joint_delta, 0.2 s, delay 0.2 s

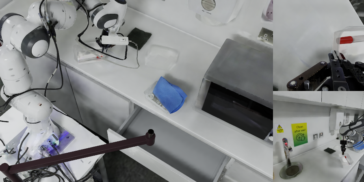R joints 4 5 -10 -119 13 109 -62, 4 497 85, -20 -22 -96, -61 -73 29, 3. Camera 802 -263 1278, -34 45 -82, 80 60 0

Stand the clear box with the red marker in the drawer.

R469371480360484512555497
